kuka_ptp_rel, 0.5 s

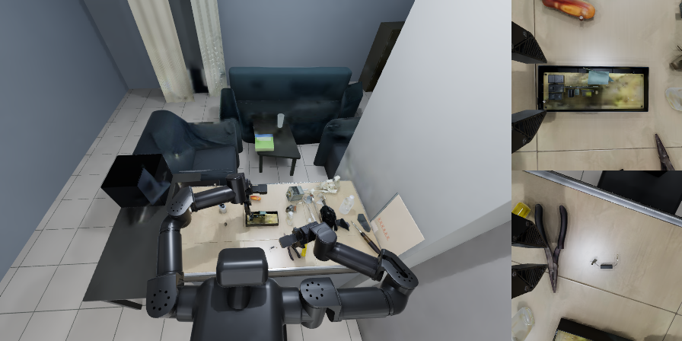R joints -74 -86 86 -147 2 36 63, 324 -240 105, 17 16 -97, 91 37 22, 19. L joints -99 15 -96 -83 39 67 -56, 503 -1 133, -1 -14 -99, -100 -4 2, 56. Camera -90 -58 1208, 64 2 -77, 2 -100 -1

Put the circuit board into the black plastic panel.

R: GRIP(20.3)
L: PTP_REL {A1 -0.02, A2 0.05, A3 0.03, A4 -0.10, A5 -0.05, A6 0.07, A7 -0.06}
L: GRIP(56.7)
